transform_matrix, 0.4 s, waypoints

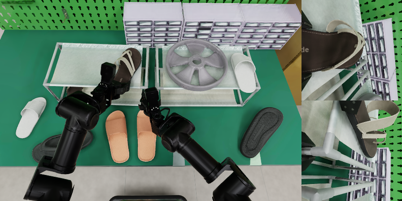R 626 24 140, 90 24 -37, 26 -96 1, 12. L 653 136 208, 81 -26 -52, -31 -95 0, 74. Camera 153 1 969, 46 0 -89, 2 -100 1
right matrix: 0.359 0.263 0.896 0.626 0.104 -0.965 0.242 0.024 0.928 0.006 -0.373 0.140; gripper: 0.012
left matrix: 0.496 -0.313 0.810 0.653 -0.167 -0.950 -0.265 0.136 0.852 -0.004 -0.523 0.208; gripper: 0.074

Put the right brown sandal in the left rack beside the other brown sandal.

right matrix: 0.359 0.264 0.895 0.626 0.104 -0.964 0.243 0.024 0.927 0.006 -0.374 0.140; gripper: 0.000
left matrix: 0.497 -0.305 0.812 0.650 -0.158 -0.953 -0.260 0.137 0.853 0.001 -0.522 0.221; gripper: 0.033
